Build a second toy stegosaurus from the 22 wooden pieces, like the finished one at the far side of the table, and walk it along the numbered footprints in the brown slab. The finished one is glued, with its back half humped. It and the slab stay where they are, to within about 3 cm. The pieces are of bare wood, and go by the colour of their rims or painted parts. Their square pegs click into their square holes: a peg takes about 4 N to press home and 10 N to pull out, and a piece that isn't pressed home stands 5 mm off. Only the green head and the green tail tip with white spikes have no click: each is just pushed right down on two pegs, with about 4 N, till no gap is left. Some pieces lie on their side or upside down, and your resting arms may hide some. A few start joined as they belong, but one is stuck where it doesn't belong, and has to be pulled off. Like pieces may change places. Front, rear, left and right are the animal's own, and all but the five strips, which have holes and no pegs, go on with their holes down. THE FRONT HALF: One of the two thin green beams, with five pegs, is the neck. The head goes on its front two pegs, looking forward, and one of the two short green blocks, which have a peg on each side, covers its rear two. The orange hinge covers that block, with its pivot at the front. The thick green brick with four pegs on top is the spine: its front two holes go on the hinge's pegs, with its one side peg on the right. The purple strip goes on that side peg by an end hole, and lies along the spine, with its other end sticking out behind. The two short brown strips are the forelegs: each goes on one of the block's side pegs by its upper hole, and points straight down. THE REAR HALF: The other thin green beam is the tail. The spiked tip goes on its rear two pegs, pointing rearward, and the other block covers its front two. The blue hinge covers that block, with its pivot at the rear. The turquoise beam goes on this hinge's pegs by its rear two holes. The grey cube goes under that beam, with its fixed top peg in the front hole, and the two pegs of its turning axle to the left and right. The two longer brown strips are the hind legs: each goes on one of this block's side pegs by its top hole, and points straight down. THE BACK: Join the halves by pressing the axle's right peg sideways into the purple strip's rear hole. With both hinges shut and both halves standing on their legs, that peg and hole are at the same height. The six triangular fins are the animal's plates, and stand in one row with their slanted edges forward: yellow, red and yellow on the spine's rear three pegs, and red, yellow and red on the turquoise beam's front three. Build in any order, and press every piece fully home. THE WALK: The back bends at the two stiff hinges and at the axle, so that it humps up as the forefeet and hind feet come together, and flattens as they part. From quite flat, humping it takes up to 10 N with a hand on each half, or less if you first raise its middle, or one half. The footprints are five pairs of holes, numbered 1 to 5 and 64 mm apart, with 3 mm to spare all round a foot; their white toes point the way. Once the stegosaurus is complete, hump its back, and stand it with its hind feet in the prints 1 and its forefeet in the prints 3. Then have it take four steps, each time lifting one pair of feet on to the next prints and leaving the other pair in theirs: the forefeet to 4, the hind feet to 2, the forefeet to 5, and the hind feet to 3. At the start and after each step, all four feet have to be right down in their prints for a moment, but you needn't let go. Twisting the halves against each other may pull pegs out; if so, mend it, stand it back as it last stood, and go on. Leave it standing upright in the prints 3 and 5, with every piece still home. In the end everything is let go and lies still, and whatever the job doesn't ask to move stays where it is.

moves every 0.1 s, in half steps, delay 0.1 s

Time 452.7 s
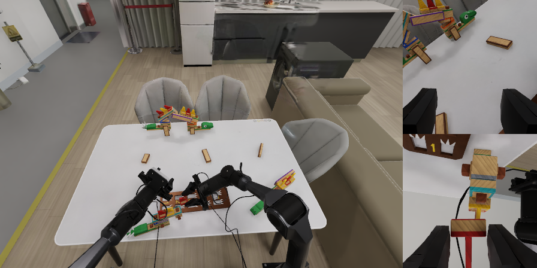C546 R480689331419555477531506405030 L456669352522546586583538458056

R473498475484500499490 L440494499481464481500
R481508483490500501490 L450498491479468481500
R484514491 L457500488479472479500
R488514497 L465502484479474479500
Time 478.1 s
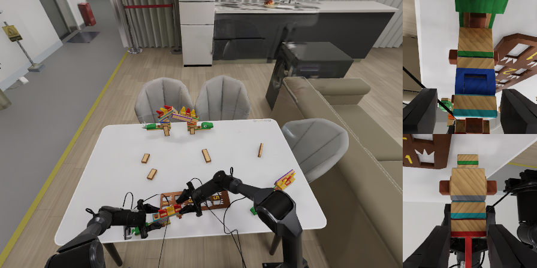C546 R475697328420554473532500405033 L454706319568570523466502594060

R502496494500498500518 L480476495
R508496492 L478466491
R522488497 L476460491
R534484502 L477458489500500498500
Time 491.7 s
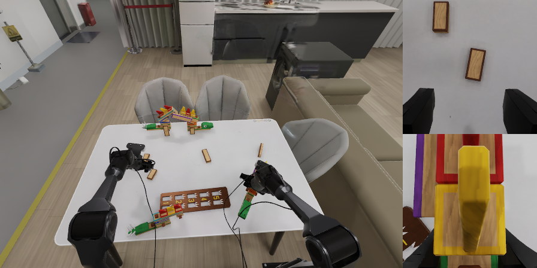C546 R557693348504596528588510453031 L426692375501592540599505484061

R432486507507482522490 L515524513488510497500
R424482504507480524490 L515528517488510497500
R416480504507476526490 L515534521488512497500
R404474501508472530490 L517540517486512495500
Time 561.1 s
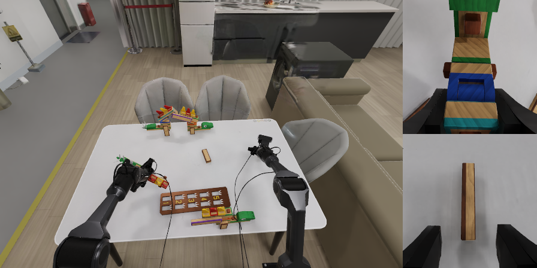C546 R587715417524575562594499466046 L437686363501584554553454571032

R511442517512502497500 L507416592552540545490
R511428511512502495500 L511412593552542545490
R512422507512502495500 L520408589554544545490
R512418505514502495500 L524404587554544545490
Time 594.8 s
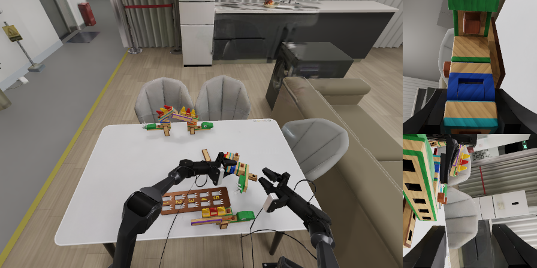C546 R561657346447514584512403523037 L538672368595522521486593467032

R592560539474544501500 L500418504516488503490
R594560535476544503500 L494424502524480509490
R590562533476542503500 L496440502522480509490
R583574528476538505500 L490436499526476509490
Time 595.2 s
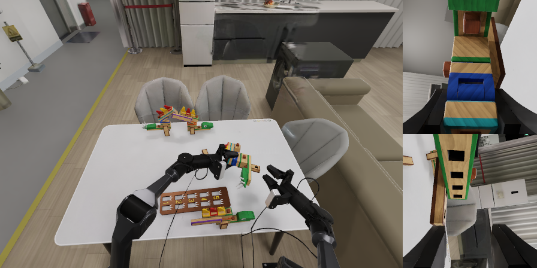C546 R566657348454514587512403522037 L537657368593521529486596477032

R577586526476536505500 L482438499528472509490
R582562544476538507500 L472436501533466512490
R585538562476538509500 L464434500537464514490
R592528581473542513524 L462444502533466514490
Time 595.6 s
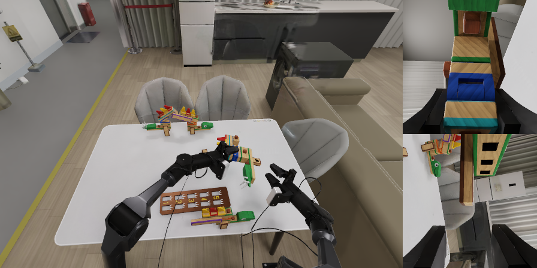C546 R569656352458513590515403521037 L534645366588518544484598492032

R596528591471546517524 L462456504529468513490
R598538589469548516513 L464470506523470513490
R589550571469544514500 L474486509517476511490
R583556560471542513500 L475492511513478511490
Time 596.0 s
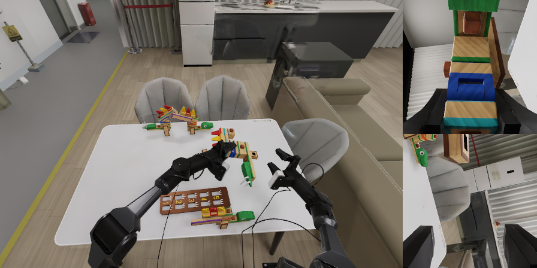C546 R575650364466513593523405521060 L529637364582514556481598503032

R577560556471540513500 L475496511513480511490
R575560552471538511500 L476498509511482513490
R574560546474536509500 L480500509511484513490
R570560538474534507500 L482502509509486512490
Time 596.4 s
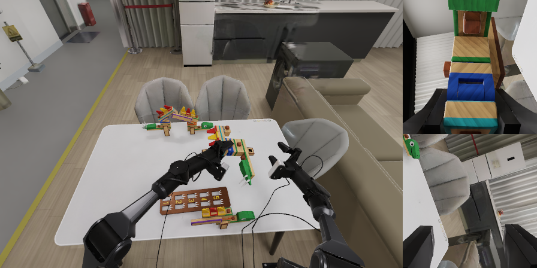C546 R578649371471513595530407522060 L525634364577513563479598506032

R568562531474534507500 L488506507509488512490
R567562527474532505500 L488508507507488512490
R565562527474532505500 L490508509509488512490
R563562525476530505500 L490508509507488512490
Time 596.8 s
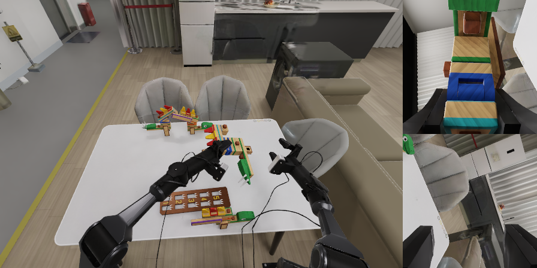C546 R579649375474514596533408522060 L524632363575512565477597508032

R563562525476530505500 L490508509509490512490
R561564519476528503500 L492510510507492510490
R559564513476528501500 L493512512505492510490
R558564507476526499500 L495516512503494510490
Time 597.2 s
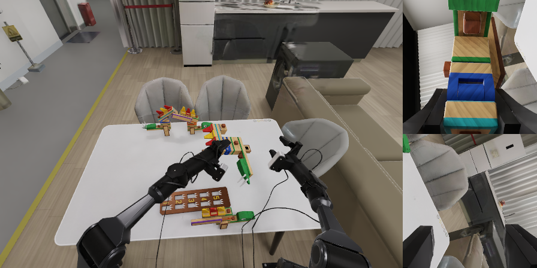C546 R580649377476513596536409522060 L523631363573511567476597510032

R556564507476526499500 L497516512503494510490
R556564507476526499500 L499516510503494510490
R556564505476524499500 L499516510503494510490
R550556505478522499500 L499514510503496510490
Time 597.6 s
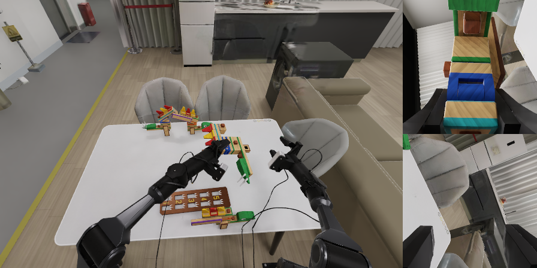C546 R582651378478516596537410523060 L522632364572512568475596510032

R542546500482520499500 L502512506502498506490
R532536498486516497500 L502510506
R524526497490510496500 L502506504
R514512499494506498500
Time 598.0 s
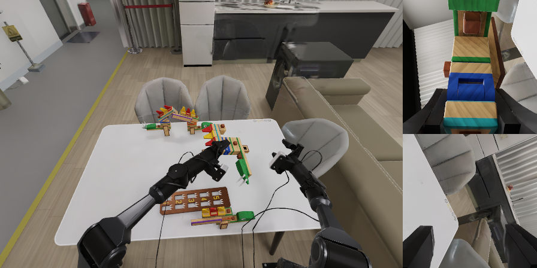C546 R586656378485522596539412527060 L522633364571514569472595510032

R506506500
hold
hold
R502494530500506506500 L482490493506492506490
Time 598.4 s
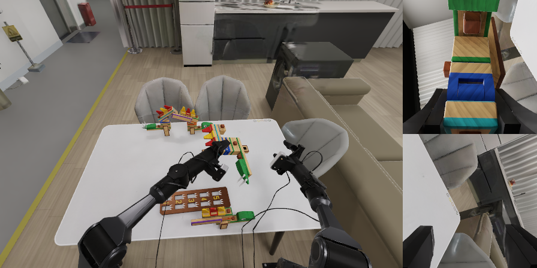C546 R587657378487524596539412527060 L522634364571514569472595510032

R507490558497514512500 L467482488511486511490
R512484581495520518500 L453476482515480515490
R504484588495522524500 L439476479517476519490
R496488588495522528500 L431482476517476523490
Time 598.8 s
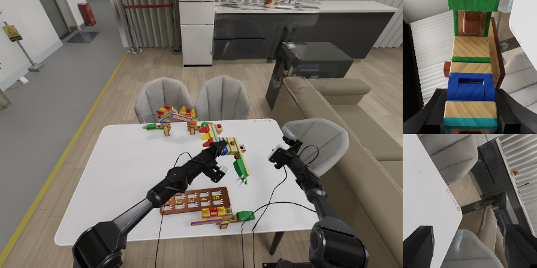C546 R589658389494528596548416527060 L517631362564513575465593513032

R490490576497520524500 L435488479515478523490
R480494571495518524500 L431498478513476525490
R470496573493516526500 L427506474511476529490
R467490562495512522500 L437510475509480526490
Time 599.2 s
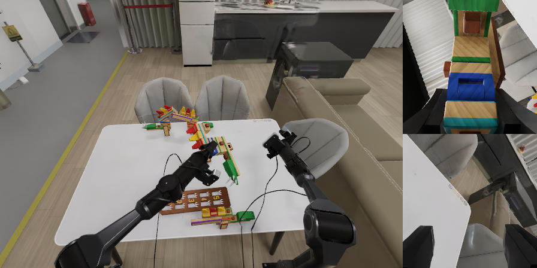C546 R587662402502535594563427526060 L505628358551515585453587513032

R457494556495512522500 L435516475506480530490
R447496553495512522500 L431522474506480532490
R446492547495510520500 L437526477506482534490
R440496541495510520500 L435530477506484534490
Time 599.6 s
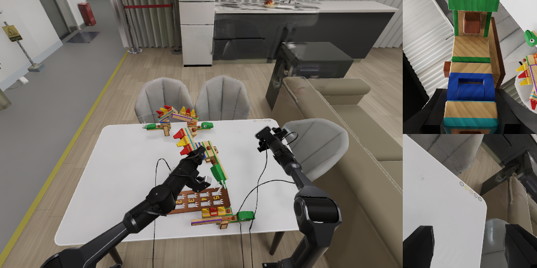C546 R581669412505543590575439525060 L493630353538519590442581507032

R434496537493508520500 L435534475504486536490
R432496533493508520500 L435534475504486536490
R427496526493506520500 L435538477504484538490
R425494522493504518500 L433540477506484540490
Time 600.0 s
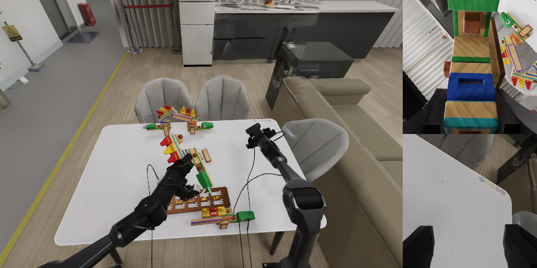C546 R570678417506554584584452525060 L481634347527525593431573500032

R423492520493502516500 L431542478506484540490
R445476513499500510500 L454530490506490534490
R444474507500500508500 L456528492508490534490
R438476507500500508500 L452530490510490537490
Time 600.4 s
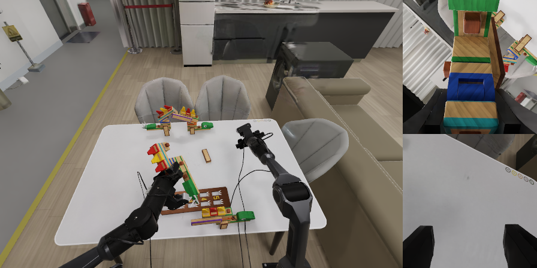C546 R560685419503562578589463526060 L471638342516529594424565493032

R425480508497500512500 L439538487510488541490
R444470505502498508500 L456526498510490537490
R442470501500498508500 L464522500512492535490
R438470499500498508500 L468522502514492535490
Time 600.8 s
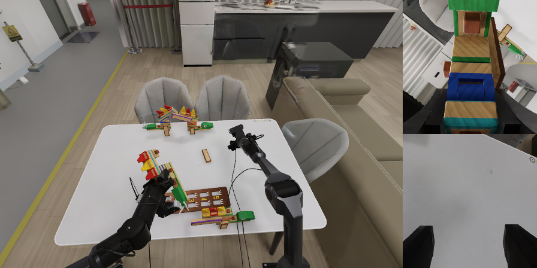C546 R550692419500569572592472526060 L461643337507530595420558487032

R428476498497498510500 L462528500516492535490
R446466499502498506500 L474518505514494531490
R444468495502496506500 L480516507515494529490
R438470493500498508500 L486516509517496527490
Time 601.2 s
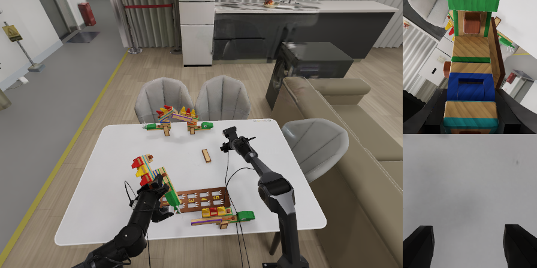C546 R540698418496575566594481527060 L455647335502529596417554486032

R430474490497498510500 L484522509517494529490
R446464493502498506500 L489514511515496527490
R444466491502496504500 L495512512515498527490
R439466487500496506500 L497514514515500525490
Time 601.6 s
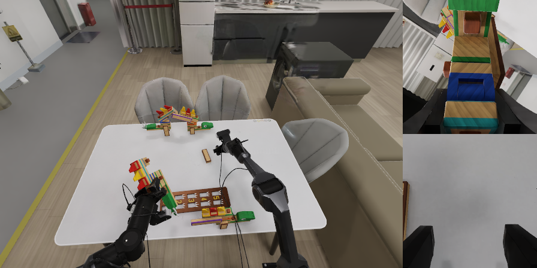C546 R530704415493580559595488527060 L453651334499527596416552485032

R433472485498496508500 L497518514513500525490
R431476480496496508500 L501512514513500525490
R437472481498496506500 L505502514513500525490
R449466485500496504500 L505496516513500525490
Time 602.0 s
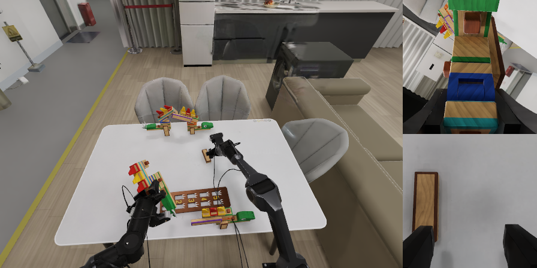C546 R519710411489585551596496528060 L452654334498526596416552485032

R460460490504496502500 L505496516511500525490
R468454494506496502500 L503496516511500525490
R476452497506498502500 L503496516511500525490
R480448499508496500500 L503496514511500523490
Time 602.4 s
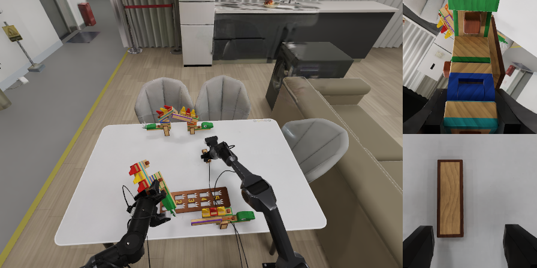C546 R514714408487588546596500528060 L452654334498525597414549486032

R486444501510496501500 L503492510509500516490
R488444503512496501500 L500488508509500510490
R488444505512496501500 L498488504508500506490
R488446505512496499500 L498492502
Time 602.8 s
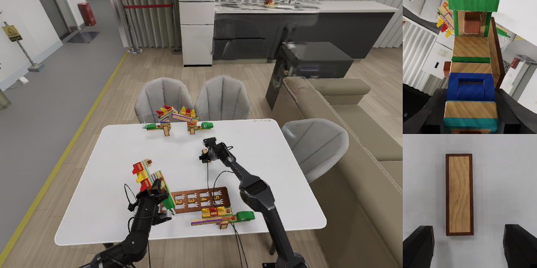C546 R512716407486589544596502528060 L453654335498522598411544488032

R486448505510496499500 L498496500
R488446505512496499500
R492440506512496499500
R496436508514496499500
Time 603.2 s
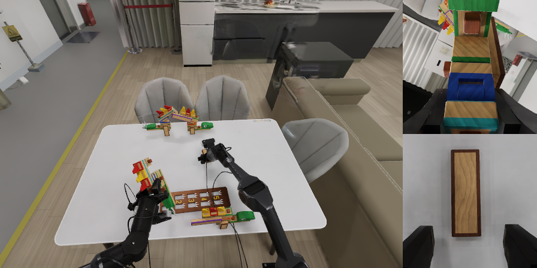C546 R510718407486589543596502528060 L453653336497521598411543488032

R498436508514496499500
R498436508514496499500
R498436508514496499500
R500440508512496499500
R502452508510498499500
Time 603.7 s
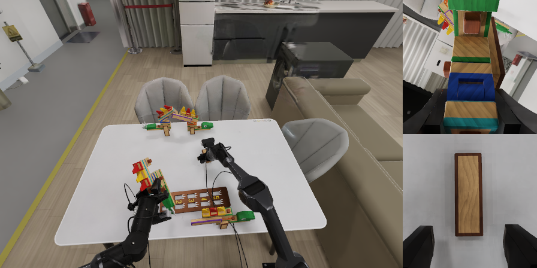C546 R509713407485588545596502529060 L453653336497521598411543488032

R504472506506500498500
R502488502
hold
hold
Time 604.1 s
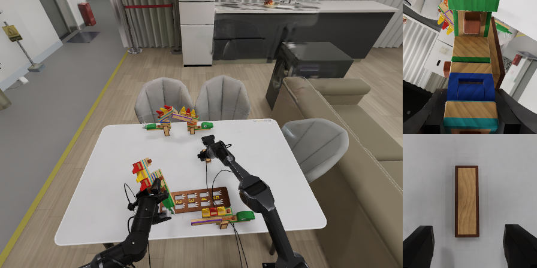C546 R510710408485587547596500529060 L453653336497521598411543488032

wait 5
R500520502
R500538502
R500534502
R500540506
R497544510
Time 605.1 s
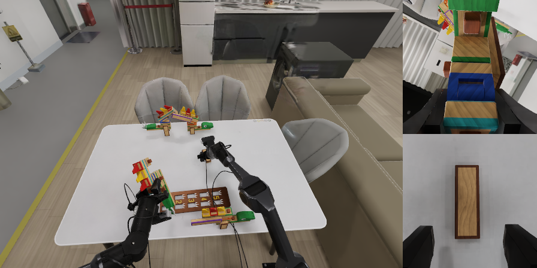C546 R509712408485586548596500529060 L453653336497521598411543488032

R500540508
R499540510
R499536512502498500500
R499532514
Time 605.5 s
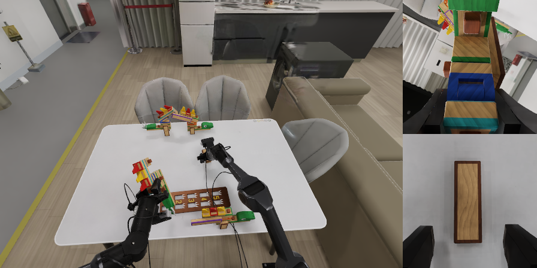C546 R509716409485587548596500529060 L453653336497521598411543488032

R499532514
R501534512
R501534512
R501532512
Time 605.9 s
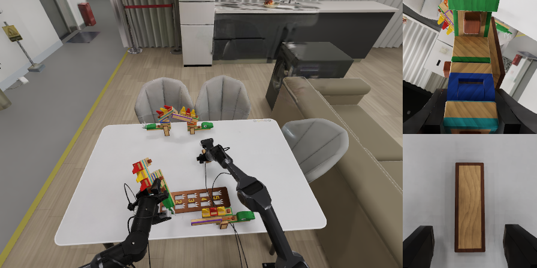C546 R508720410485586548596500530060 L453653336497521598411543488032

R501524510
R504518508
R504514506
R506514504
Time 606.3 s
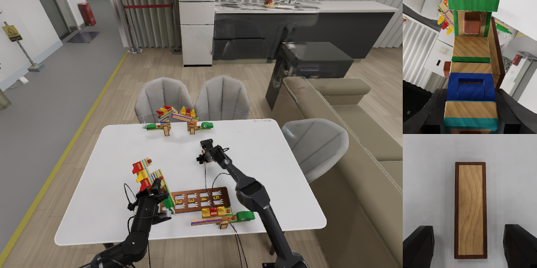C546 R508721411485586548596500530060 L453653336497521598411543488032

R506514504
R504514504
R506514502
R506512502
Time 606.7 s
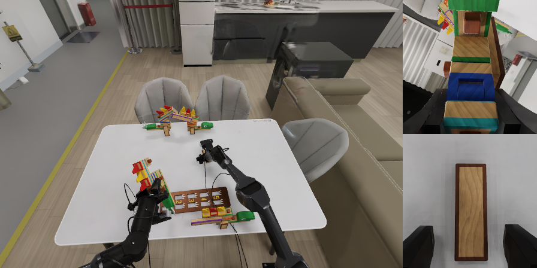C546 R508722411485586549595500530060 L453653336497521598411543488032

R506508502
R504504500
hold
hold
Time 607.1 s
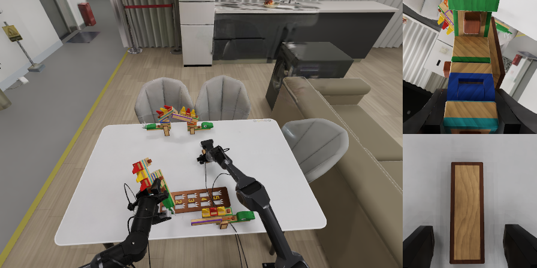C546 R509723411485586548595500530060 L453653336497521598411543488032

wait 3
R498498500500500500460
R498500500500500500460
R498488500500500500460
R498478500500500502470
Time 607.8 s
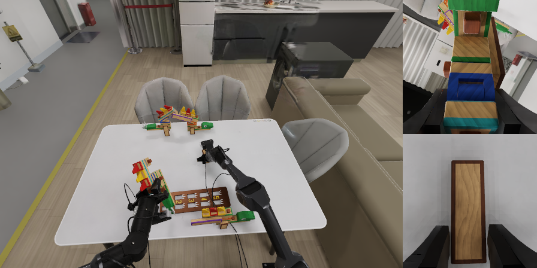C546 R509723411485586548595500530031 L453653336497521598411543488032

R485452489500504508470
R471426481499510516471
R450402465497518528490
R432388451492524538490
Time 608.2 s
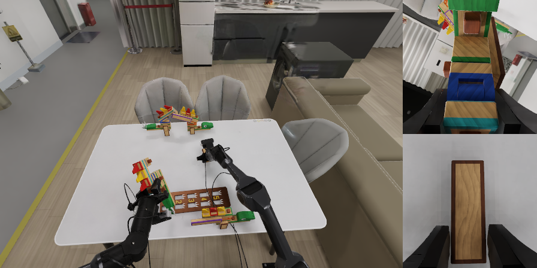C546 R507716410483586549597504525031 L453653336497521598411543488032

R425390436488526543490
R427398430486528543490
R434404427484528543490
R438408427482528543490
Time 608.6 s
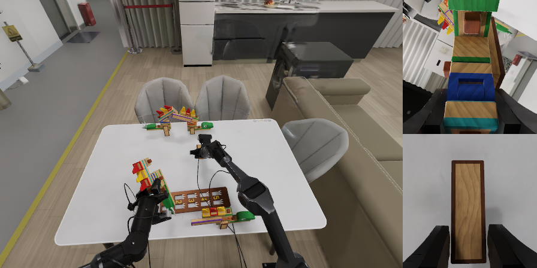C546 R496700401473584548596526510031 L453653336497521598411543488032

R444408423480526541490
R446410421480526541490
R448412417478524541490
R450412413476524543490
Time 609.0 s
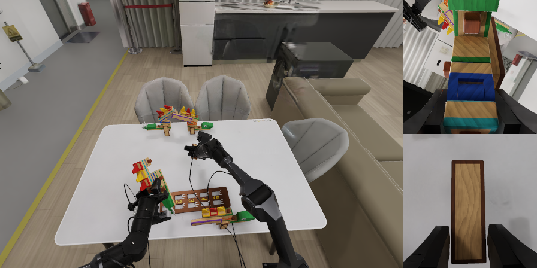C546 R488685390464581546589545492031 L453653336497521598411543488032

R454416412474524541490
R457420410472522541490
R459424406472522541490
R461428404470520539490
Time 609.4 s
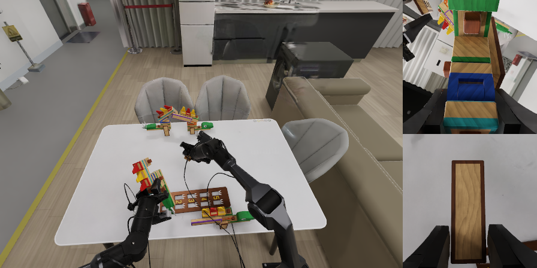C546 R483671377454578542576559474031 L453653336497521598411543488032

R465432402468520538490
R467436402466518538490
R471448404464516536490
R471458406466516532490
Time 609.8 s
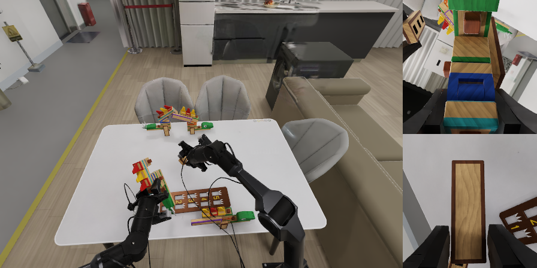C546 R479659362444574537559567456031 L453653336497521598411543488032

R475476431473510523490
R475484441475510521490
R471486442475508521490
R469492444475508521490
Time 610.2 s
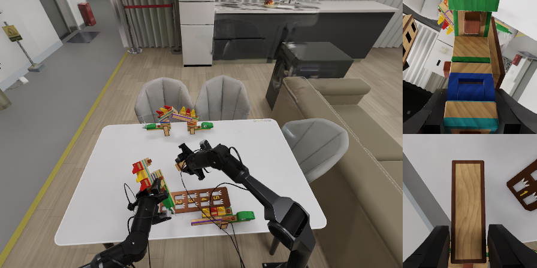C546 R478654352439572533549566443031 L453653336497521598411543488032

R463496448479508521490
R468500464485504515490
R465508476487502511490
R463514482490502507490
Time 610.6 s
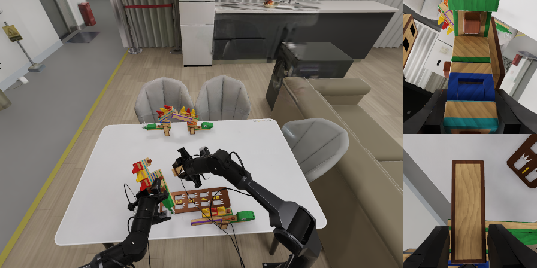C546 R475652345436570530542565437031 L453653336497521598411543488032

R465516486492502508490
R462518490492500506490
R464522494494500504490
R464524496
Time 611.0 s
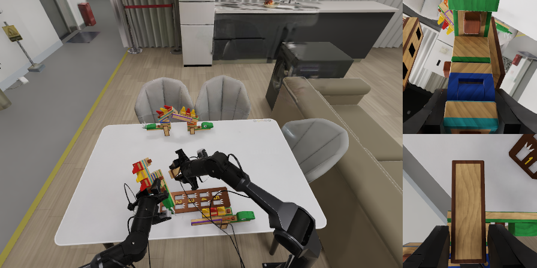C546 R472653343434569529540565435031 L453653336497521598411543488032

R468520500
R468520502
R466518502
R468518502
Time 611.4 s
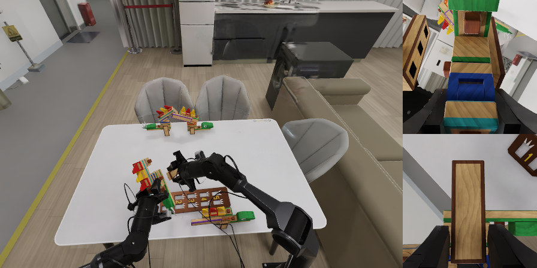C546 R470654343434570529540564435031 L453653336497521598411543488032

R472516501
R476514501
R478512503
R480512503
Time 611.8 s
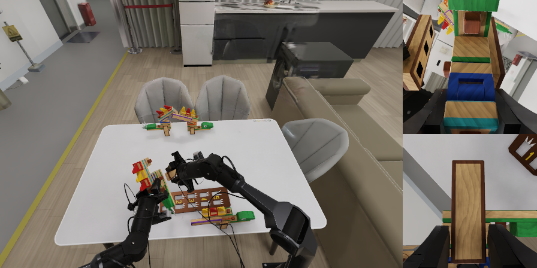C546 R469655343434570529540564435031 L453653336497521598411543488032

R480512503
R484510501
R490504499
R494500498
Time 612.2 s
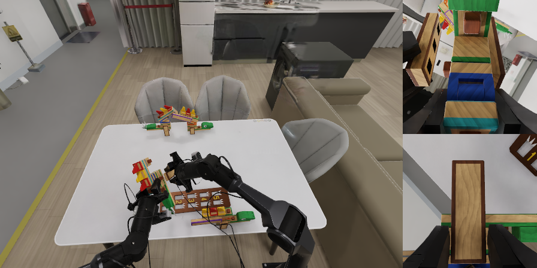C546 R467657343435570529540564434031 L453653336497521598411543488032

R498498498
R498498498
hold
hold
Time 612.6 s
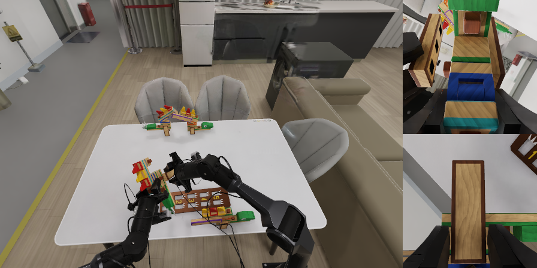C546 R467656343434570528539564434031 L453653336497521598411543488032

hold
R498500498
R496502498
R494502498
R494502500
R494502500
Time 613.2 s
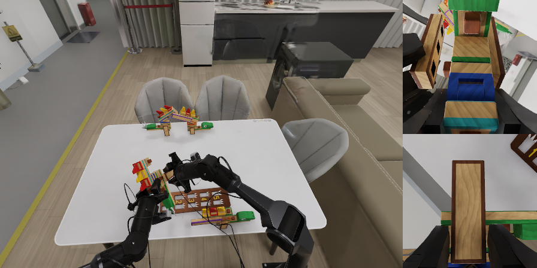C546 R466656342434569528539564434031 L453653336497521598411543488032

R494504500
R494504500502500500490
R494504500
R496504502
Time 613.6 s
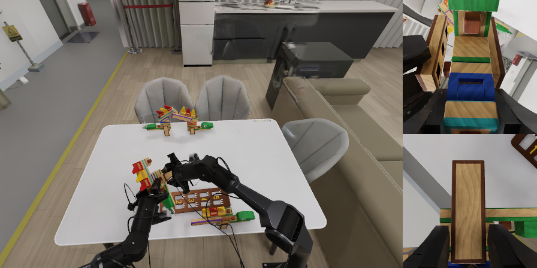C546 R464656342433569528539564434031 L453653336497521598411543488032

R500506502
R500506504
R500506504
R500506504
